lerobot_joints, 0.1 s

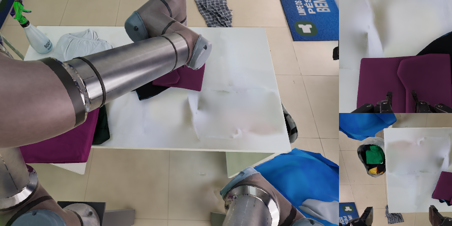R joints 44 -126 111 -94 -71 -42, 371 -375 409, 45 1 -89, 1 100 1, 88. L joints 51 -63 90 -120 -94 -31, 580 -13 107, -1 -9 -100, 12 99 -9, 32. Camera 76 -3 749, 41 3 -91, 3 -100 -2
{"right_j1.pos": 43.6, "right_j2.pos": -126.0, "right_j3.pos": 111.1, "right_j4.pos": -93.8, "right_j5.pos": -70.8, "right_j6.pos": -42.0, "right_grip.pos": 100, "left_j1.pos": 51.2, "left_j2.pos": -62.9, "left_j3.pos": 90.4, "left_j4.pos": -119.6, "left_j5.pos": -94.3, "left_j6.pos": -31.2, "left_grip.pos": 36}

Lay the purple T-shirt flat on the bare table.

{"right_j1.pos": 43.6, "right_j2.pos": -126.0, "right_j3.pos": 111.1, "right_j4.pos": -93.8, "right_j5.pos": -70.8, "right_j6.pos": -42.0, "right_grip.pos": 100, "left_j1.pos": 51.2, "left_j2.pos": -62.7, "left_j3.pos": 90.8, "left_j4.pos": -120.1, "left_j5.pos": -94.3, "left_j6.pos": -31.3, "left_grip.pos": 36}
